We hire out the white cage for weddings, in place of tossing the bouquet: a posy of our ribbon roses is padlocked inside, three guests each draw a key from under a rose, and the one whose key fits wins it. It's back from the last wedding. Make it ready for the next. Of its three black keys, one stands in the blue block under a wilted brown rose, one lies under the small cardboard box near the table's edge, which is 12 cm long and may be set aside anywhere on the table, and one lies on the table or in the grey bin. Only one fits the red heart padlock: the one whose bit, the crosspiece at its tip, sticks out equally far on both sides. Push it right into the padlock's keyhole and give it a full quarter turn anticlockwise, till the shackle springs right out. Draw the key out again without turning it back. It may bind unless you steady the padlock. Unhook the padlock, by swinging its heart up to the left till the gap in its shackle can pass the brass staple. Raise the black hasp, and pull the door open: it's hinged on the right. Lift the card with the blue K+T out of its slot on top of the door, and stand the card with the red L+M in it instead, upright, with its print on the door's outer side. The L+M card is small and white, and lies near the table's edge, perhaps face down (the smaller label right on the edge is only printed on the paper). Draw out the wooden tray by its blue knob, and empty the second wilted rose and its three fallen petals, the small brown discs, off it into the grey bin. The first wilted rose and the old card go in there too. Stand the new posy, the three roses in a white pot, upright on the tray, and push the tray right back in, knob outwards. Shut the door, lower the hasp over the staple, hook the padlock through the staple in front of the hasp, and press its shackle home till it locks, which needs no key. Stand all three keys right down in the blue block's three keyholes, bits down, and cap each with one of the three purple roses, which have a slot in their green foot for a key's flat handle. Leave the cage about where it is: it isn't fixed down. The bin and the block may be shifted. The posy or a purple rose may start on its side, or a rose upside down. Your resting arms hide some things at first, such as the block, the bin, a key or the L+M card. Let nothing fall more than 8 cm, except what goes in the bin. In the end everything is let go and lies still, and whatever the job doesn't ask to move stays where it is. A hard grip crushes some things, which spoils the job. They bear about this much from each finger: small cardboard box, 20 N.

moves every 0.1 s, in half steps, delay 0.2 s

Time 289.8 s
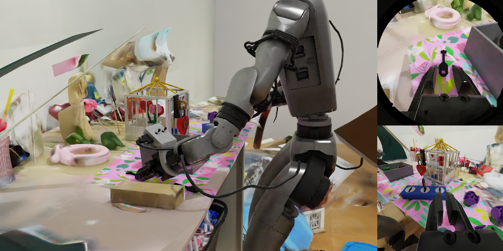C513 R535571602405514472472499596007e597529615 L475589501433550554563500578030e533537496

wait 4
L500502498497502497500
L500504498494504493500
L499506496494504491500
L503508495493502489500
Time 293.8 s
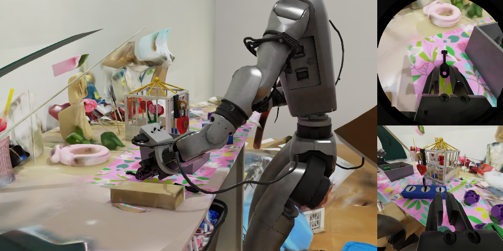C513 R536571602405514472472500596007e597529615 L474589501436554555565500576017e533536495

L506506499
L504506499
L506492499
L506480499499496496490
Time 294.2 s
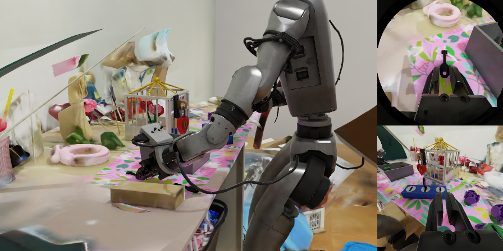C513 R536571602405514472472500596007e597529615 L474589501436554555565500576017e534536494

L506452507500496500490
L498432519501496504490
L498402537490508521490
L501386557479520533490
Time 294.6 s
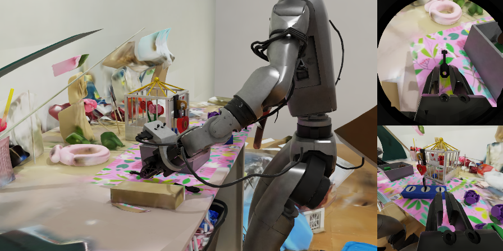C513 R536571602405514472472500596007e597529615 L477587499436557552563500578017e542535487

L509380576471534543490
L513382585469542546490
L517394586467548546490
L519402586467550546490
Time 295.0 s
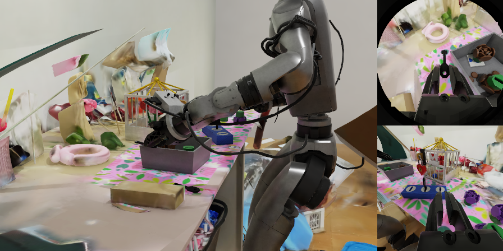C513 R536571602405514472472500596007e597529615 L479571507434554553571520567017e550526478

L521414583467552544490
L524422581467554542490
L526434578466554540490
L528440578468556540490
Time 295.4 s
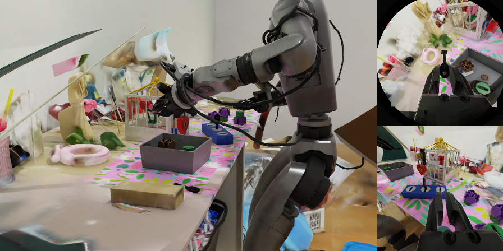C513 R536571602405514472472500596007e597529615 L483556521440550563579549537017e549518474

L528448578470556540490
L531460575470558538490
L533470573469558536490
L534478570469558536490
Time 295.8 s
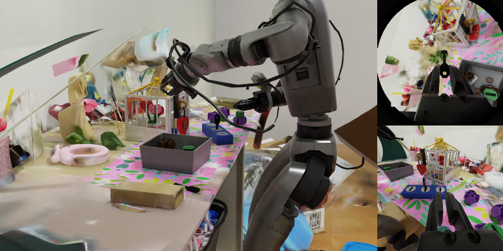C513 R536571602405514472472500596007e597529615 L487546535452551572572569499017e544513475

L536488568469556534490
L535494566469556536490
L535500566471556535490
L535504564471558535490
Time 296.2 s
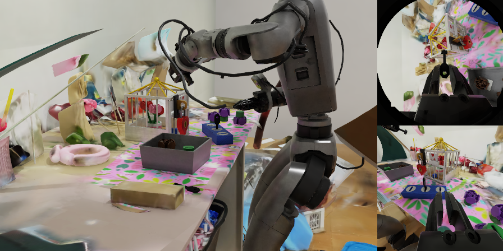C513 R536571602405514472472500596007e597529615 L492541547466554577553579468017e537513477

L533510562471556537490
L530514559472556539490
L530520559474556539490
L528520559476556540490
